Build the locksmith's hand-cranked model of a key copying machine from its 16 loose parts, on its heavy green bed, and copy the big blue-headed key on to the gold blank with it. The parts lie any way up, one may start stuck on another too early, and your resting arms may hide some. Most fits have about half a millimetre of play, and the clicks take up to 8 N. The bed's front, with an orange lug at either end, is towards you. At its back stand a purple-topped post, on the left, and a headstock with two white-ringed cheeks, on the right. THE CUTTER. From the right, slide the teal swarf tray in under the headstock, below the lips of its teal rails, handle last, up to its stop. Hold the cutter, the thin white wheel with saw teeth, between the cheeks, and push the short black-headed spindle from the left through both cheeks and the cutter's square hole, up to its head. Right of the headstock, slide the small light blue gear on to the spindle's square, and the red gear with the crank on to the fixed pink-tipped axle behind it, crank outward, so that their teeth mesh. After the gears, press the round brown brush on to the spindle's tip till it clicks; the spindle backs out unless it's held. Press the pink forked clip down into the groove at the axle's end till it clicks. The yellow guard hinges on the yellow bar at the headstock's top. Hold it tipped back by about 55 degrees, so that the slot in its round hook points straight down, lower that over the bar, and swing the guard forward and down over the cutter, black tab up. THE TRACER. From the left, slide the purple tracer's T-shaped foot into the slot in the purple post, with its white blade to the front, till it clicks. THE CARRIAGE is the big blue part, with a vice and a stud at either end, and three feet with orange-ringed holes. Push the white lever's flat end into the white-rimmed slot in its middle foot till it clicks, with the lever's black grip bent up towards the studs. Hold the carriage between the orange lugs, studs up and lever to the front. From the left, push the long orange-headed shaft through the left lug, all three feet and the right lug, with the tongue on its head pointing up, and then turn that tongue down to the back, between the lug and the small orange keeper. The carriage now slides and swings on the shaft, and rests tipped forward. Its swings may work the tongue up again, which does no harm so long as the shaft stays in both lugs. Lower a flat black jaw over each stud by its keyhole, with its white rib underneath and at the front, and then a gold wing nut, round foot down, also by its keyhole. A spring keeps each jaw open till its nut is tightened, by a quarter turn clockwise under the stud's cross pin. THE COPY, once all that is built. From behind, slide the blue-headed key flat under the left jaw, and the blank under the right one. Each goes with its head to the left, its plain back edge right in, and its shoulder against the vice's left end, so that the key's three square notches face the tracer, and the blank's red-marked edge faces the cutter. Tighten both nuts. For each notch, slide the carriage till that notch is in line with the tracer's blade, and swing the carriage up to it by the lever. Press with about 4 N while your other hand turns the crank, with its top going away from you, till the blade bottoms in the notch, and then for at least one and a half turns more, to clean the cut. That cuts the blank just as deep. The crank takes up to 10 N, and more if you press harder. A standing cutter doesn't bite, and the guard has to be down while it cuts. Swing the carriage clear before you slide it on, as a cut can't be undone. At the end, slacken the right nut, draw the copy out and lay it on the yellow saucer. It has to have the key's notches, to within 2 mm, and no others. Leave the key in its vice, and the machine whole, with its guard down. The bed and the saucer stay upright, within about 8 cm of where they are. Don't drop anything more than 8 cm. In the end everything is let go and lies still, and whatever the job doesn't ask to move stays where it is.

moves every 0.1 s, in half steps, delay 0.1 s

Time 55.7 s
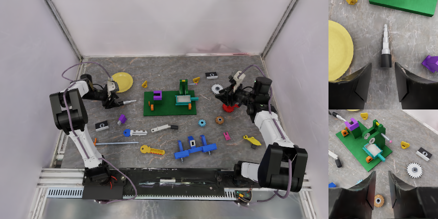C561 R552694379427529562565502576026 L428730392577559525527504404045

L511530494494498499500
L508526492494498499500
L505520493
L503518493
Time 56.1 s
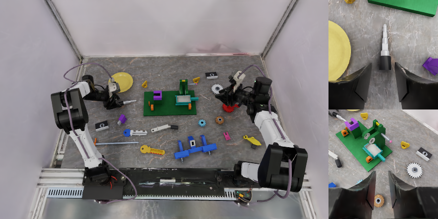C561 R552694379427529562565502576026 L429732392577559524528503404045

L503518493
L504518491
L503516493
L502510494
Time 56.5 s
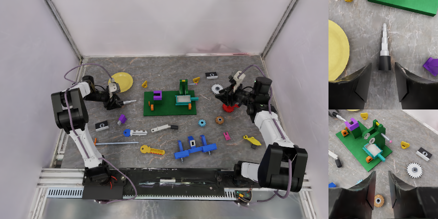C561 R552694379427529562565502576026 L430733392577559524528502404045

hold
hold
hold
L498500499499500502460
